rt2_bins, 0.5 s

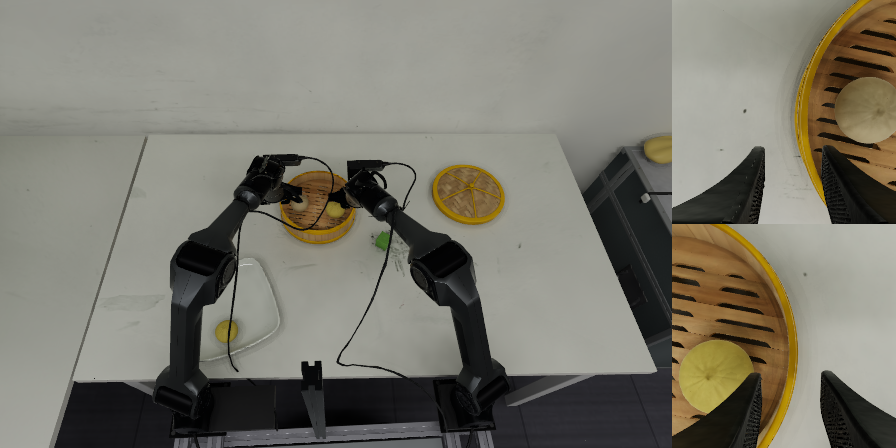R 495 -67 100, 47 -1 -88, 2 -100 2, 31. L 494 147 106, 34 3 -94, 3 -100 -2, 31. Camera -146 12 987, 54 -2 -84, -2 -100 1

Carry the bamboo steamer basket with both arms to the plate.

0 143 129 98 129 128 128 185 140 126 96 128 129 128 184
